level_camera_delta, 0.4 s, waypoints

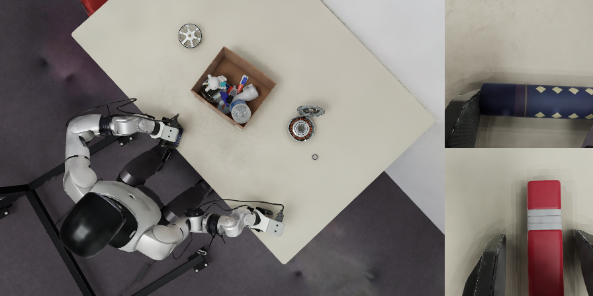R 169 1174 -209, 64 74 -21, -31 0 -95, 47. L -166 1172 95, 60 77 -21, -32 -1 -95, 67. Camera 1186, 0 100 5, 100 0 0

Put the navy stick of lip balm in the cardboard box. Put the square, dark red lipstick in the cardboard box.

R499501498500500500453 L500500498501500500458
